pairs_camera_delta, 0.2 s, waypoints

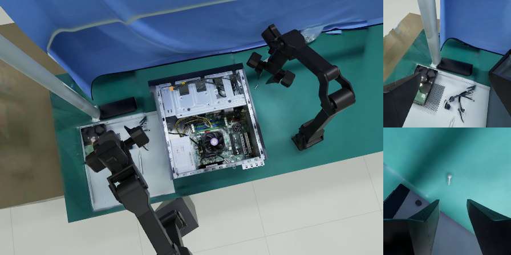R 293 -196 1114, -17 39 91, 86 50 -5, 34. L -248 28 866, -41 -54 73, 85 -51 9, 86. Camera 1140, 1 -17 -99

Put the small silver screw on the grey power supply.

R: position x=-9 y=+9 z=+37 rotation rx=-5.1 ry=+0.1 rz=+3.9 grip=-1 | L: position x=+0 y=+0 z=+0 rotation rx=+0.0 ry=+0.0 rz=+0.1
